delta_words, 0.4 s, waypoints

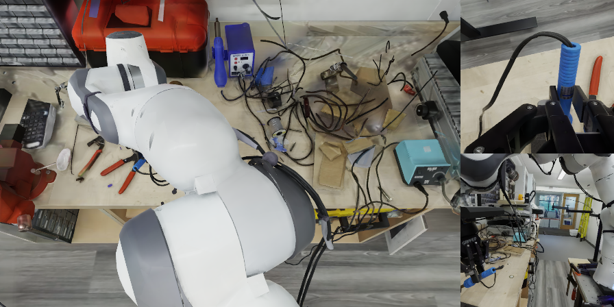R -242 754 372, -8 93 -36, -97 1 23, 21. Camera 936, 0 89 45, 100 0 0

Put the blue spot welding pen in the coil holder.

R left 6 down 5 away 10 tipaway 0 close 21
